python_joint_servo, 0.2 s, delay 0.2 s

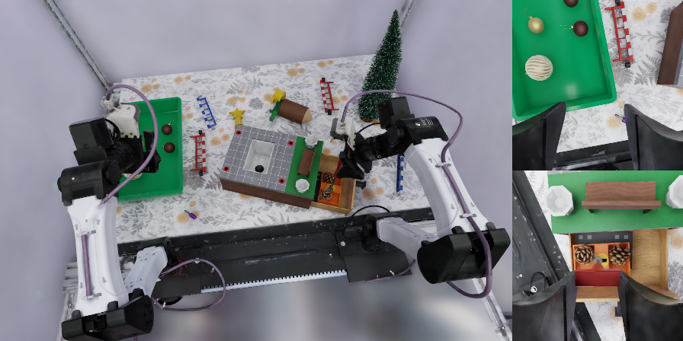R joints 0 59 58 -73 -41 -59, 176 -214 182, 21 66 -72, 92 -39 -8, 42. L joints 6 51 65 -57 13 11, 233 303 250, 73 -14 -66, -18 -98 1, 63. Camera -167 44 881, 46 -3 -89, -11 -99 -2
right.servo_j([-0.003, 1.031, 1.011, -1.268, -0.721, -1.029])
right.gripper.move(0.042)
left.servo_j([0.103, 0.895, 1.139, -0.999, 0.226, 0.186])
left.gripper.move(0.063)

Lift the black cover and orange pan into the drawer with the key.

right.servo_j([-0.055, 1.046, 1.068, -1.363, -0.736, -1.091])
right.gripper.move(0.000)
left.gripper.move(0.064)
